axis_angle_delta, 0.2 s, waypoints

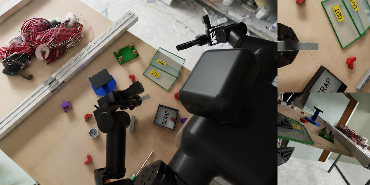R 287 -394 19, 58 78 -23, 31 -48 -82, 34. L 274 16 53, -24 -45 -86, -88 47 0, 18. Camera 137 185 964, 17 -22 -96, -79 -62 0

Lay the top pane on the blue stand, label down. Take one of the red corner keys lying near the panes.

right position: -0.1 -0.2 -0.7; rotation: 0.83 0.22 -0.52 9.9; gripper: 3.3
left position: 1.2 -2.0 -0.4; rotation: -0.03 -0.13 -0.99 2.9; gripper: 0.0
